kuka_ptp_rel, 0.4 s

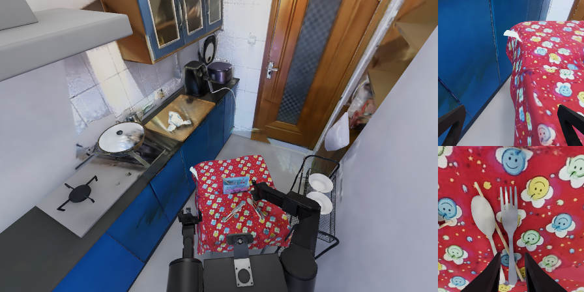R joints -62 35 86 -76 -80 -29 68, 503 -222 62, 3 0 -100, 22 -97 1, 26. L joints -5 -6 1 104 6 1 -33, 438 241 97, 92 2 -39, 2 -100 0, 99. Camera -116 79 1253, 70 -4 -71, -7 -100 -1

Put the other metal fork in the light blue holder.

R: PTP_REL {A1 1.23, A2 -0.88, A3 0.11, A4 2.14, A5 0.10, A6 1.13, A7 -1.37}
R: GRIP(25.5)
